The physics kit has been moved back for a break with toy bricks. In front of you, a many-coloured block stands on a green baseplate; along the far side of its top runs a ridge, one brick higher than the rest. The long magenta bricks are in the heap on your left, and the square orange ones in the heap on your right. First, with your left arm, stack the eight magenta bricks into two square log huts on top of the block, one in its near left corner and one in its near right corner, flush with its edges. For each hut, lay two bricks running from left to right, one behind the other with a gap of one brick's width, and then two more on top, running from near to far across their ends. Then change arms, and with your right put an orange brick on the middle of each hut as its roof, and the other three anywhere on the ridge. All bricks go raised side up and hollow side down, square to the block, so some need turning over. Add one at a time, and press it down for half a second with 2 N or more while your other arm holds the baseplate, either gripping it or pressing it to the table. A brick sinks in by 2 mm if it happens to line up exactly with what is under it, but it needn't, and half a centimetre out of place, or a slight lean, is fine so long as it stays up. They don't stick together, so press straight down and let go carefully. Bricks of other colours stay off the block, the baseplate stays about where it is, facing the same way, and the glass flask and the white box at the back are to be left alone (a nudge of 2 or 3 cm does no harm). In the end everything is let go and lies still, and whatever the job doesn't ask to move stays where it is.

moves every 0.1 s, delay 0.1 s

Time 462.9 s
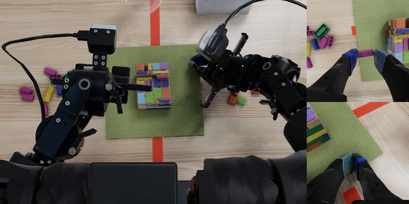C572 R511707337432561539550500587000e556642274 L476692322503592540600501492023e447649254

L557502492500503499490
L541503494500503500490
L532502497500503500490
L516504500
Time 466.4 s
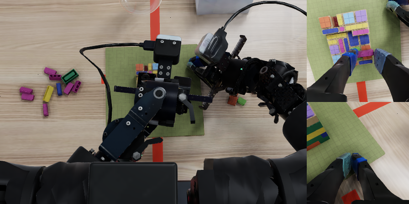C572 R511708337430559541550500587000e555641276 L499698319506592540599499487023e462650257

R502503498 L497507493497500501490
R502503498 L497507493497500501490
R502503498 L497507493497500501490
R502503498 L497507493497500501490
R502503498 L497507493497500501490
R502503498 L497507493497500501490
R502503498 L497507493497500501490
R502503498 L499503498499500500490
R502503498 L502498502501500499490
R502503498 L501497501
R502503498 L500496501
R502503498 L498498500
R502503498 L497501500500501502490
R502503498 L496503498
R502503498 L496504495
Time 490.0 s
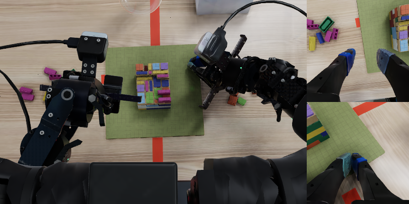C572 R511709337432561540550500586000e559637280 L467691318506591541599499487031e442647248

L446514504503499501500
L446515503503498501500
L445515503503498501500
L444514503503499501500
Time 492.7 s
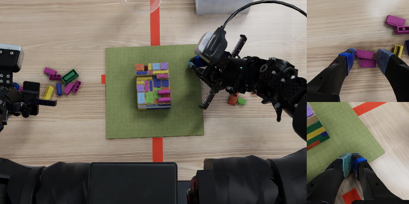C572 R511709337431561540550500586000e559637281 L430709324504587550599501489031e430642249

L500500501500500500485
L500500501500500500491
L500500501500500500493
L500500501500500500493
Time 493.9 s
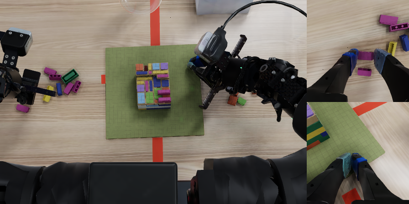C572 R511709337431561540550500586000e559637281 L431706325503596526597504475022e429641259

L501501507479512512490
L502504505479513513490
L500504506480513515490
L500506502488508509504
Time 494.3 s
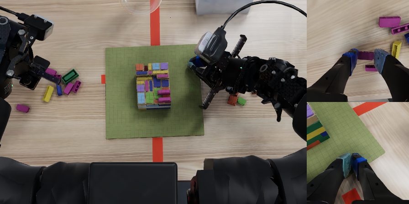C572 R511709337431561540550500586000e559637281 L431706327487599498589510455022e433640275

L500507500496502503500
L496507497499499501490
L498504499
L501501501501500500514
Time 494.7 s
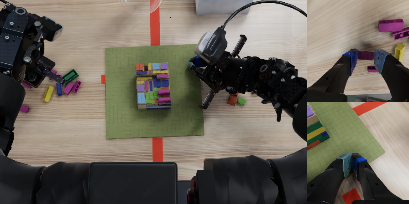C572 R511709337431561540550500586000e559637281 L431709327482598490586511451022e437638281

L500500501501500500513
L500500500500500500510
hold
hold
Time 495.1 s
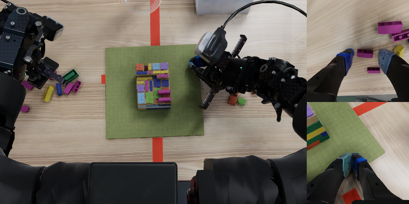C572 R511709337431561540550500586000e559637281 L431709327482598491586511451035e438638282

hold
L499494500
L499488500
L500484501508501493500
L500483502516502486500
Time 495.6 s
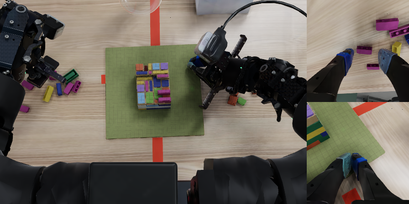C572 R511709337431561540550500586000e559637281 L432706327484598493586511450035e436638279

L496483500519504484500
L498482501519505484500e467490465
L496485497518505484500e468485466
L493488493518506484500
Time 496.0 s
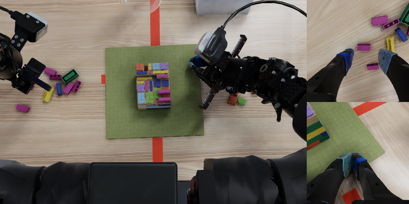C572 R511709337431561540550500586000e559637281 L432700328506598518585505447035e425637266

L492497489517506484500
L490504489517505484500
L492510492509502490500
L492513495e495494502
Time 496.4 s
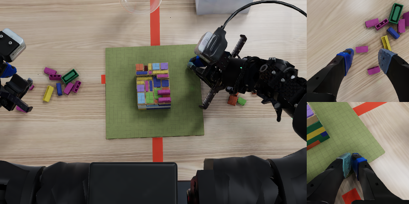C572 R511709337431561540550500586000e559637281 L430699324529587540581500441035e418632255

L498505502e495494506
L498501500
L496499501
L498499501
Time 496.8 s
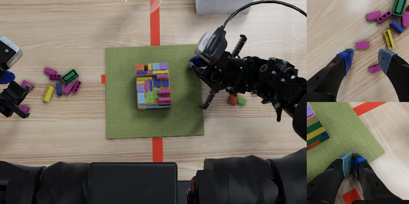C572 R511709337431561540550500586000e559637281 L430702324530586540580499441035e417631255

L498500501
hold
hold
hold
hold
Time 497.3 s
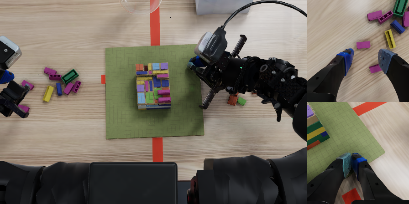C572 R511709337431561540550500586000e559637281 L429702324530586541581500441035e417631255

L501503503508497495500
L503506505516494489500
L503512499518492487500
L503513500518492486500
L501513499510495492500e508508504
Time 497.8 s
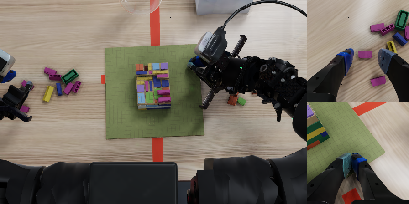C572 R511709337431561540550500586000e559637281 L430703327537569562585501447035e419633253

L500515497502498498500e504504508
L502509500
L499508501
L502507499
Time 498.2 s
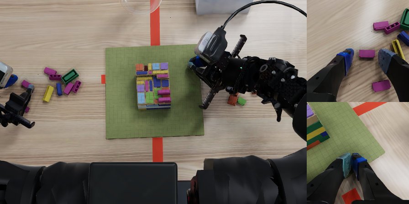C572 R511709337431561540550500586000e559637281 L430707326538564567587501450035e421635255

L502505499
L503502499499500499479
L503501499499500499479
L503501499500500499487
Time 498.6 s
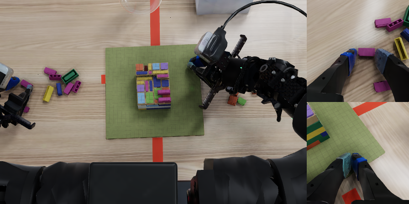C572 R511709337431561540550500586000e559637281 L429708326537564567587501450024e422636256

L503501499500500499492
L503501500500500499492
L501500500500500500492
L501495499
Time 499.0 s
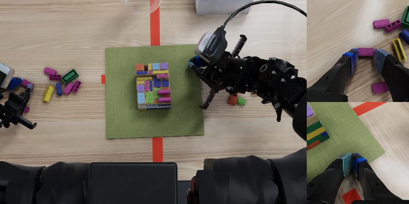C572 R511709337431561540550500586000e559637281 L430708326538564567587501450022e422636256

L500490499
L499491499490505507490
L496494501482509513490e484483510
L500492504481511515490e487485518
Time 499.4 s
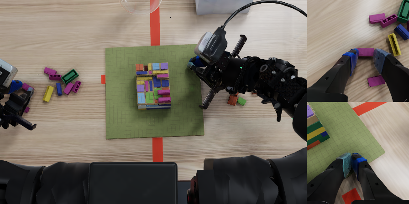C572 R511709337431561540550500586000e559637281 L430708324536573558585499447022e420634255

L500494501480511517490
L503496499479511518490
L503496501481511518490
L505498501482511518490
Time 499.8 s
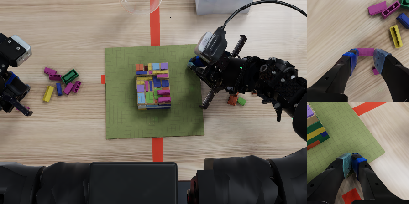C572 R511709337431561540550500586000e559637281 L429706324522594527576501435022e418631263

L504500500482511519490
L503501501483511520490e518501535
L501502500483511521490e521499536
L499502499483510522490
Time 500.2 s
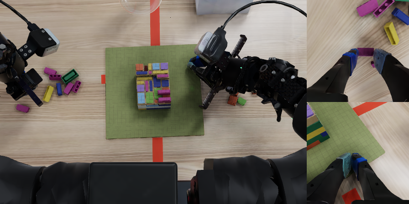C572 R511709337431561540550500586000e559637281 L431706324498600499565501424022e424632275

L500502500484510523490
L499502499485510524490
L498502499486510524490
L497504499491506515490
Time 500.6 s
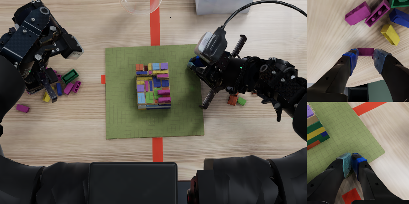C572 R511709337431561540550500586000e559637281 L432708323466592479553500415022e436633288

L497506499497501505490
L494504500
L496502500
L500502500500500500514
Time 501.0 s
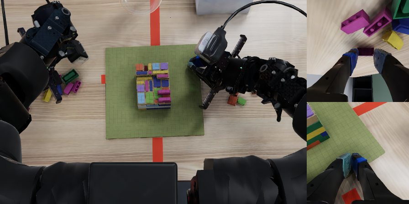C572 R511709337431561540550500586000e559637281 L431709323457587475551500414022e444633292

L500501500500500500512
L500501500500500500508
hold
hold
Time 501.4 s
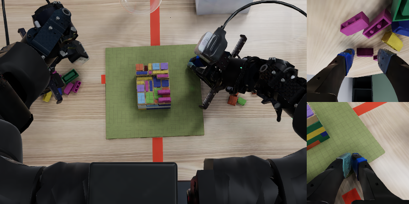C572 R511709337431561540550500586000e559637281 L431710323458587475551500414033e445633292

hold
L500494500
L500488500
L500486501506500489500
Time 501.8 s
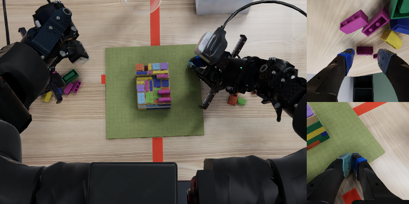C572 R511709337431561540550500586000e559637281 L431708323457587475550500413033e442633291

L501487501512500479500e443486478
L497485501515499476500e440479475
L499484501514501475500
L501485500514501474500
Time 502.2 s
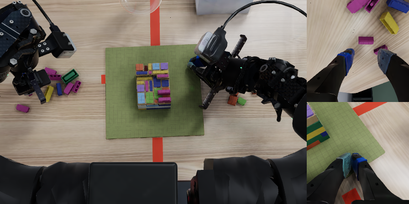C572 R511709337431561540550500586000e559637281 L431703323483598490551500414033e425628282

L498485498514500475500
L494489497514500475500
L491494496514500475500
L487501494513499476500e486486484
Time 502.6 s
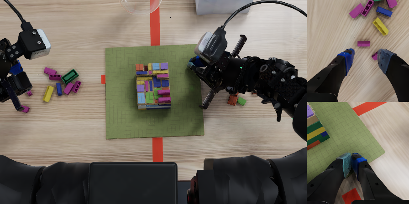C572 R511709337431561540550500586000e559637281 L432698323521597512549500413033e413622271

L484505493513498476500e493492492
L486510493507499488500
L490513496
L499507500
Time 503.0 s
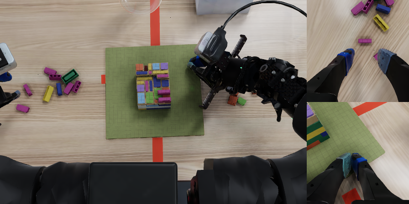C572 R511709337431561540550500586000e559637281 L427700321543586526550501414033e411619267

L502503501
hold
L498500500
hold
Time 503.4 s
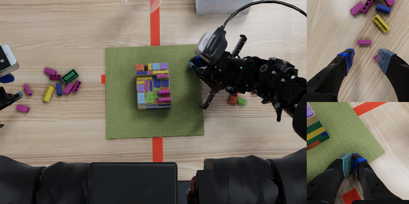C572 R511709337431561540550500586000e559637281 L428701321544586526550500413033e412621268

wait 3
L507507503499499500500
L514513507499498500500
L513514506
L505511503
L498508501
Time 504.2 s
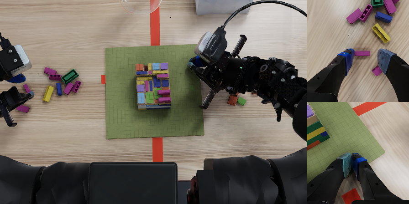C572 R511709337431561540550500586000e559637281 L432706322544586525551499414033e414624270

L498507502
L501505502
L500503502
L500500502500500500480
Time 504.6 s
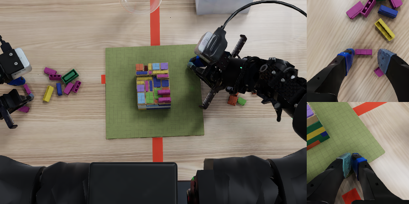C572 R511709337431561540550500586000e559637281 L431709322543587525552499414033e416626271

L501499502500500500480
L501499502500500500489
L501499502500500500492
L501499502501500500492
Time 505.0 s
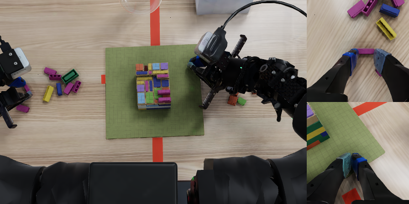C572 R511709337431561540550500586000e559637281 L431709323543587526552500414022e416626272

L501500500500500500492
hold
hold
hold
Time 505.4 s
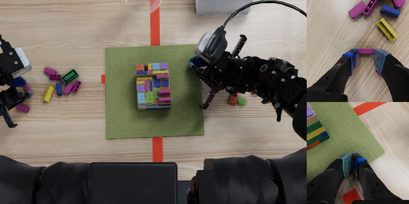C572 R511709337431561540550500586000e559637281 L431709323542587526552500414022e416625271

hold
L500495500
L500490500
L502482500501503500490
L505478499500507500490
L521473498500509499490
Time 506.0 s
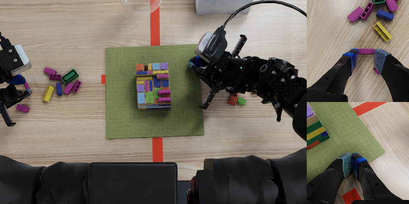C572 R511709337431561540550500586000e559637281 L432704322543587524549499413022e414623270

L533469499501509499490
L549470496502510499490
L554473495502509499490
L560478493501510498490
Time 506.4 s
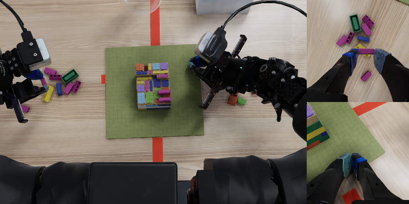C572 R511709337431561540550500586000e559637281 L446694321545587518539499408022e411619268

L559482494501510499490
L562487494501510499490
L562489492501510499490
L562494491500510499490
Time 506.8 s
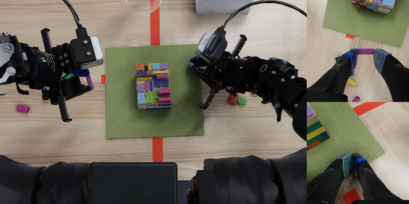C572 R511709337431561540550500586000e559637281 L468688319547587513527500404022e414622272

L562496492500510499490
L557502492500509499490
L552506493500509499490
L536512495500509500490
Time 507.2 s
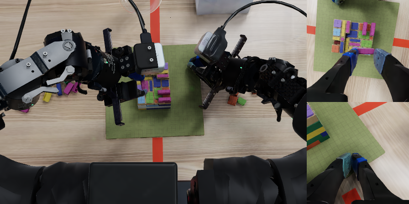C572 R511709337431561540550500586000e559637281 L492687316550586507514499401022e424630280

L524514498501509500490
L509514500500504501490
L502512501
L500509500
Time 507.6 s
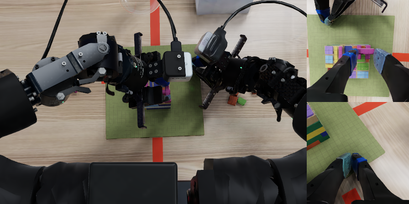C572 R511709337431561540550500586000e559637281 L501692316550586503505500400022e432634284

L500508499e503506495
L500505498e503505495
hold
hold
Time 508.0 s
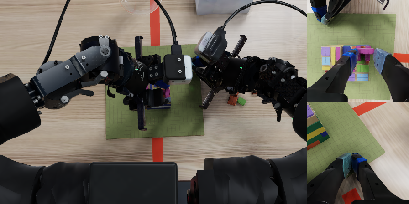C572 R511709337431561540550500586000e559637281 L501694316550586502505499400022e433635283

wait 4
L500502500
L499504500
L500503499
hold
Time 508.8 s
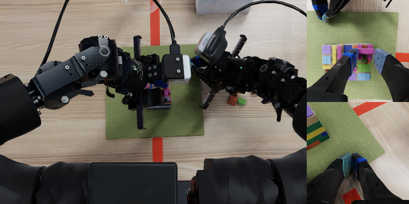C572 R511709337431561540550500586000e559637281 L500695316550587503506500400022e433635283

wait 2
L501498499
L501497500
L501498500
hold
L501498501
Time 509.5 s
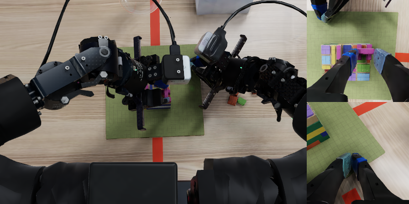C572 R511709337431561540550500586000e559637281 L500695316550587502505500400022e433635283

L502497503500500499490
L502498503
L501499503
hold
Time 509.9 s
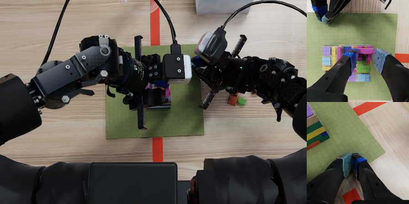C572 R511709337431561540550500586000e559637281 L501695316550586502505499400022e433635283

hold
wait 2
R500501499 L500500501
R501502499 L500502501
R502505497 L500502500
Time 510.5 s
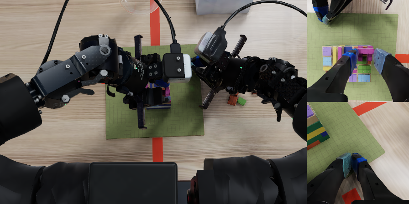C572 R511708337431561540550500586000e559637281 L501695316551586502505499400022e433635283

R503508496
R504507497 L499502498
R504507496 L497504497499501502490
R504507496499499497500 L495506497499500503490
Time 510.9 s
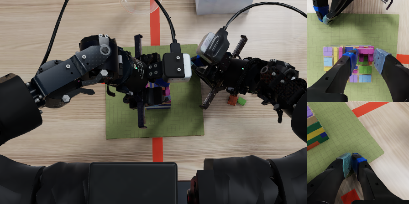C572 R511708338430558541551501586000e558638281 L501695317551586502505500400022e434635283

R503507496499499497500 L494507497499500504490
R503507496498499497500 L495505497
R503507496498500497500 L495505497
R503507496499500497500 L495505497
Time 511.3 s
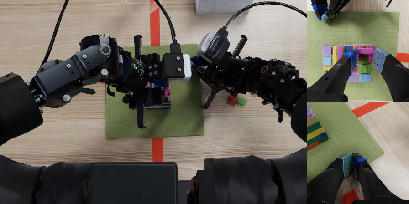C572 R511708338429558541550501586000e558638281 L500696316550587502505499400022e434635283

R504507496499500497500 L495505497
R503506496499500497500 L495505497
R503506495499500497500 L495505497
R503507495498500497500 L496504497
R502506494 L497504497
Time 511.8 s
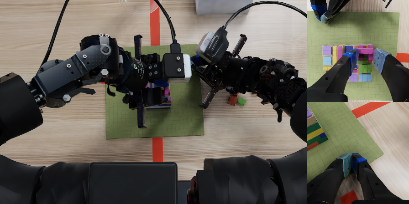C572 R511708338430558541551500586000e558638281 L500696316550587502505499400022e434635283

R502506495 L497504497
R502506495 L497504497
R503506495 L497504497
R504506495 L497504497
R503506495 L497504497
R503506495 L497504497
R503506495 L497504497
R503506495 L497504497
R503506495 L497504497
R503506495 L500501499500500500490
R503506495 L503498501
R503506495 L502498501
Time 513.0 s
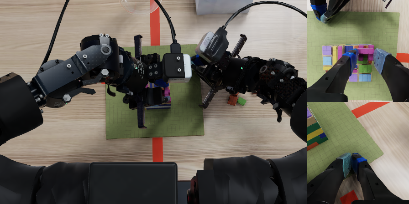C572 R511708338430559541551500586000e558638281 L500696316550587502505499400022e434635283

R503506495 L501499501
R502502497 L501499501500500499517
R500498499 L501499501500500499517
R499498499 L502495502501500498512
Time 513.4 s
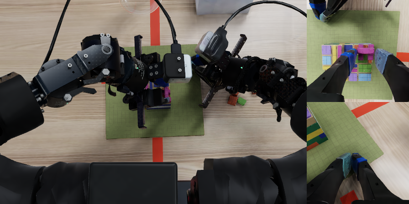C572 R511709338431560541551500586000e558637281 L500696316548588501505499400031e434635284

R500498499 L503491502
L503485502
L502480503
L495479504
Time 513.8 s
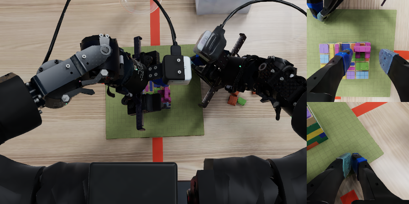C572 R511709338432561540550500586000e559637281 L500694315548588501504498400038e433635283

L487482503
L469488501501489495496
L460490499502480490500
R499499501 L449495495503476488500
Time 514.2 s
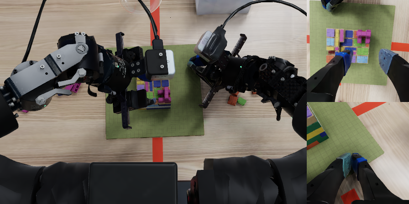C572 R511709338432561540550500586000e559637281 L491689315551586506514499401036e425631278

R499499501 L448496494504476488500
R499499501 L446498495505476489500
R498499501 L446500496505476490500
R499499501 L446502496506476491500
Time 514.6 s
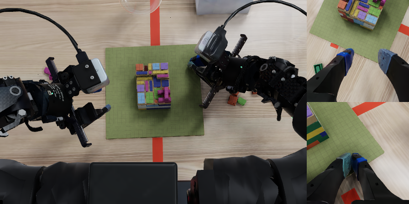C572 R511708337432561540550501586000e559637281 L470690311558576530546499411034e411622262

L445504497507475491500
L443507496508475492500
L442508496508475493500
L443511497509475494500
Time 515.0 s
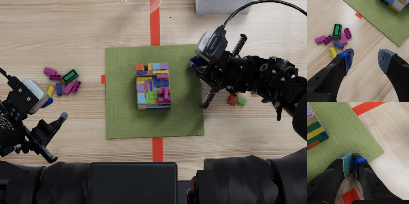C572 R511708337432561540550501586000e559637281 L449692308552565555574499432034e407615253

L445513497510475495500
L457515498510475495500
L468514500511475495500
L484511503508485497500
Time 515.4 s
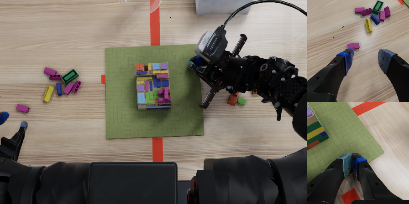C572 R511708337432561540550501586000e559637281 L429698305533554578592500461034e409618250

L494509503503495499500
L499502506
L500497507503499500500
L501495506503499499500
